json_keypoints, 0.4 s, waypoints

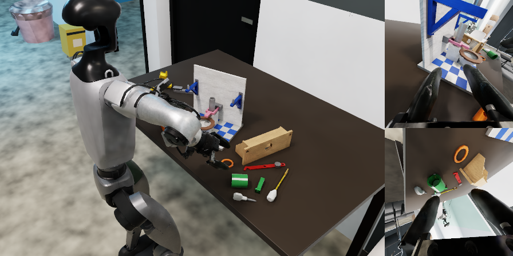R 242 -261 96, 69 -27 -68, 63 68 37, 62. L 311 80 61, 62 -75 -23, -67 -66 33, 40. Camera -293 -829 783, 47 65 -60, 81 -58 0
{"right": {"points": [159.5, -228.7, 177.5, 215.8, -288.8, 81.1, 267.7, -232.8, 111.6]}, "left": {"points": [236.4, 169.9, 88.2, 291.1, 60.4, 70.7, 331.4, 100.0, 51.0]}}

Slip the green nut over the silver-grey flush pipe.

{"right": {"points": [143.7, -239.0, 143.1, 193.9, -313.7, 53.8, 241.6, -247.3, 62.9]}, "left": {"points": [236.9, 169.4, 88.3, 291.5, 59.8, 70.6, 332.1, 99.8, 50.9]}}
